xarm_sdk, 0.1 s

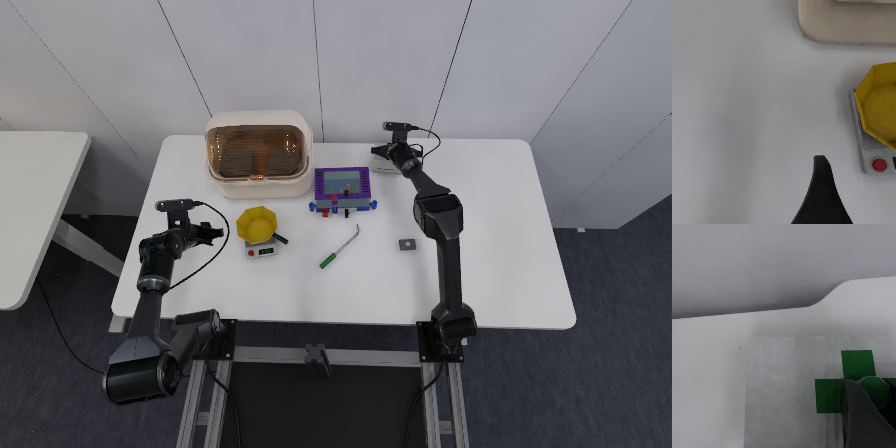R 609 -222 92, 65 -7 -76, -10 -99 0, 16. L 241 339 228, 58 6 -81, 10 -100 0, 45. Camera -175 -42 1079, 45 2 -89, 1 -100 -2
right.set_servo_cartesian([608.8, -221.5, 91.8, -179.9, -40.6, -6.1])
right.set_gripper_position(136)
left.set_servo_cartesian([240.8, 338.8, 227.7, 180.0, -36.0, 5.7])
left.set_gripper_position(386)

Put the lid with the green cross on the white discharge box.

right.set_servo_cartesian([608.2, -220.8, 89.0, -179.3, -40.2, -6.6])
right.set_gripper_position(0)
left.set_gripper_position(395)
